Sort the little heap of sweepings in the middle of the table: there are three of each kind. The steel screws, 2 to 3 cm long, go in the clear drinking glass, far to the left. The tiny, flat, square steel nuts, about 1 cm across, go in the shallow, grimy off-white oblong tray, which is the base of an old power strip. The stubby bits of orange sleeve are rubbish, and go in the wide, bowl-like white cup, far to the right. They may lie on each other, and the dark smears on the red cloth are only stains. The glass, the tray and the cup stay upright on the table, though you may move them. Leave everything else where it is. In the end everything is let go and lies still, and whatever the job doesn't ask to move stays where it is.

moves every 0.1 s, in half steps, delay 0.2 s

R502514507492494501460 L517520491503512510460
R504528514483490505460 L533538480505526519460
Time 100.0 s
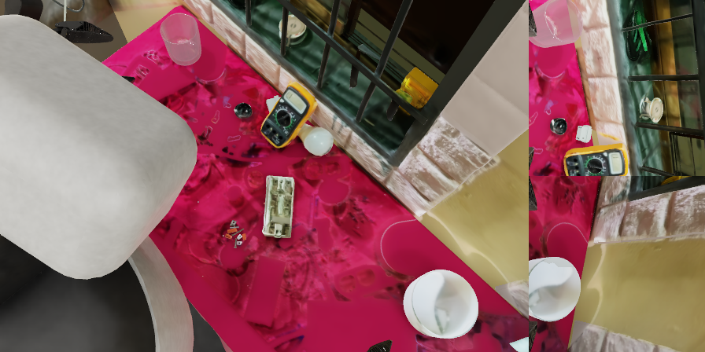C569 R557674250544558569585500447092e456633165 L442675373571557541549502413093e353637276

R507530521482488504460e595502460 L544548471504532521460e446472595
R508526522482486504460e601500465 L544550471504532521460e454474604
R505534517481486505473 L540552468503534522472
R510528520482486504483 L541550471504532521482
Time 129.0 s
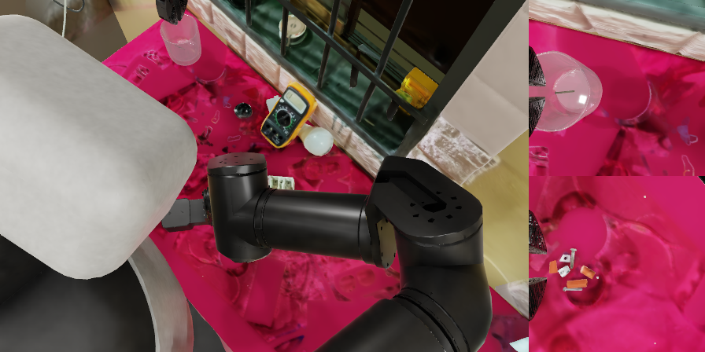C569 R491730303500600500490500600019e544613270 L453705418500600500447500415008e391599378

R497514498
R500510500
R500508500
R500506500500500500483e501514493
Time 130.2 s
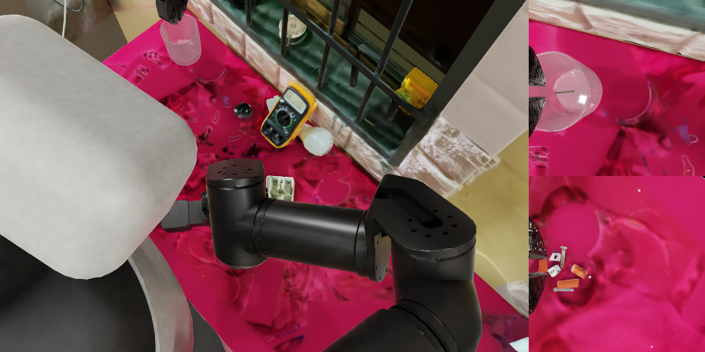C569 R490732303500600500491500600011e544618267 L453705418500600500447500415008e391599378

R547426492e545454456
R554428486
R539456493
R513484503
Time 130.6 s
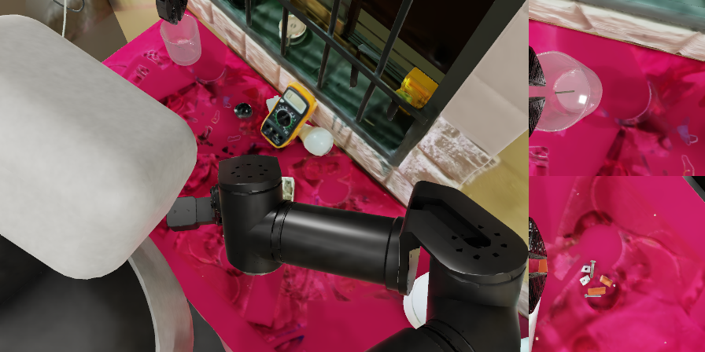C569 R497720301500600499491501600011e550611262 L453705418500600500447500415008e391599378

hold
hold
hold
R521498493500504500490 L507500472500510500520
R541496487500508500490 L516500444500520500520
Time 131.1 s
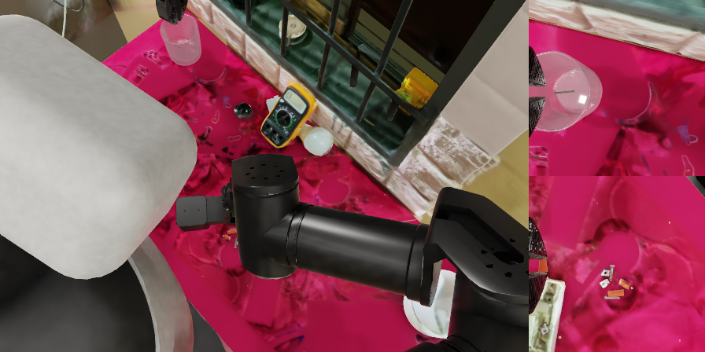C569 R500716300500600500491500600011e554607258 L453705418500600500447500415008e391599378

R555498482500512500490 L521504428498524499515
R552498482500512500490 L520504429500524500506
R550498481500512497490 L517504430500522500500
R550498481501512498490 L519506428498524499500
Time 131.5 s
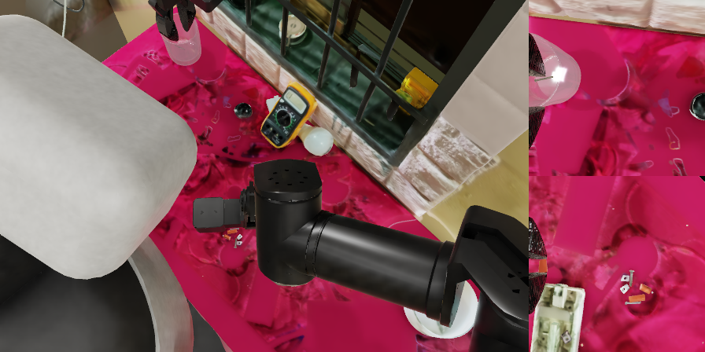C569 R507716298499600500497500600011e557605252 L456705407500600500436500423027e389598377

R550498481500512500490 L517508430500524500500
R553496481500512500490 L519510428500524500500
R552496482498512499490 L520512426499524502500e507516501
R553498481498512499490 L519514428499524502500e512520501
